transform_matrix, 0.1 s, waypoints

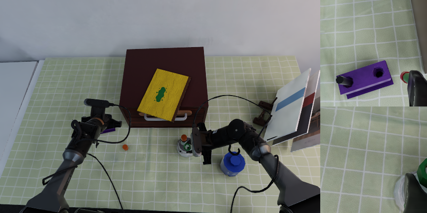R 257 -39 165, 0 63 -77, 99 13 11, 24. L 365 286 178, 63 5 -78, -6 -99 -11, 11. Camera 3 -11 945, 47 10 -88, 7 -99 -8
right matrix: -0.166 0.986 0.000 0.257 0.762 0.128 0.635 -0.039 0.626 0.106 -0.773 0.165; gripper: 0.024
left matrix: 0.776 -0.058 0.628 0.365 -0.114 -0.992 0.049 0.286 0.621 -0.110 -0.776 0.178; gripper: 0.011

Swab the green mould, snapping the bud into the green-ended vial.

right matrix: -0.171 0.985 0.003 0.257 0.765 0.131 0.631 -0.039 0.621 0.110 -0.776 0.165; gripper: 0.000
left matrix: 0.770 0.036 0.637 0.385 -0.005 -0.998 0.062 0.313 0.638 -0.051 -0.768 0.176; gripper: 0.000
